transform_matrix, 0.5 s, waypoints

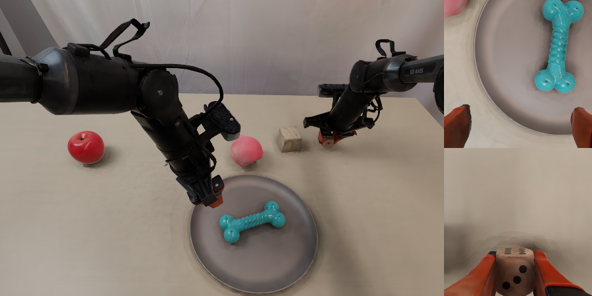R 488 -298 35, 27 0 -96, 0 -100 0, 27. L 266 13 128, 13 -30 -95, -91 -41 1, 79. Camera -16 -11 499, 70 -1 -71, 1 -100 2
right matrix: 0.964 0.003 0.266 0.488 0.004 -1.000 -0.003 -0.298 0.266 0.004 -0.964 0.035; gripper: 0.027
left matrix: 0.390 -0.912 0.126 0.266 -0.861 -0.410 -0.302 0.013 0.327 0.009 -0.945 0.128; gripper: 0.079

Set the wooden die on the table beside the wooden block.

right matrix: 0.963 0.004 0.269 0.488 0.005 -1.000 -0.002 -0.298 0.269 0.004 -0.963 0.014; gripper: 0.050
left matrix: 0.300 -0.948 0.111 0.242 -0.891 -0.320 -0.322 -0.052 0.341 -0.003 -0.940 0.095; gripper: 0.078
